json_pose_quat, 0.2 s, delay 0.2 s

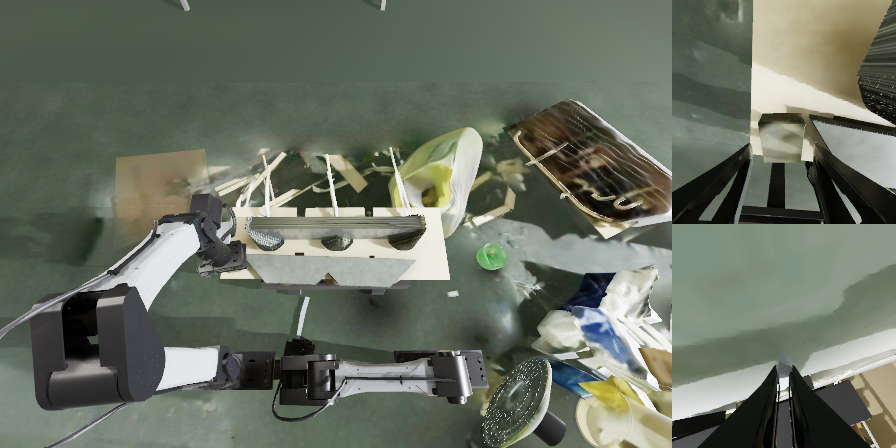R 73 140 23, 53 16 -84, 13 96 26, 13. L 244 272 440, -3 0 -100, 18 -98 -1, 64. Camera 57 -2 1138, 41 0 -91, -1 -100 0
{"right": {"position": [0.073, 0.140, 0.023], "rotation": [0.265, 0.098, 0.953, 0.111], "gripper": 0.013}, "left": {"position": [0.244, 0.272, 0.440], "rotation": [0.004, -0.996, -0.091, 0.016], "gripper": 0.064}}

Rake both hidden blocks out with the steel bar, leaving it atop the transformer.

{"right": {"position": [0.138, 0.137, 0.023], "rotation": [0.272, 0.092, 0.953, 0.097], "gripper": 0.000}, "left": {"position": [0.249, 0.274, 0.503], "rotation": [0.004, -0.996, -0.091, -0.016]}}
